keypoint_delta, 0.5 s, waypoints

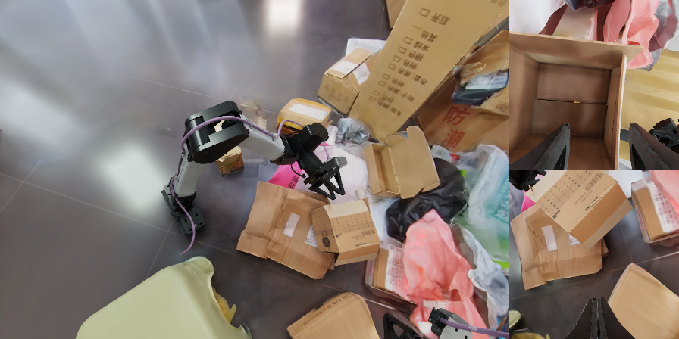R 253 518 -70, 4 79 61, 79 35 -51, 0. L 241 658 233, 62 19 -76, 26 -96 -2, 41. Camera 810, 0 90 43, 100 0 0

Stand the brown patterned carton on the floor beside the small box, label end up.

R500500500500500500500500500 L510480502496492497509486500
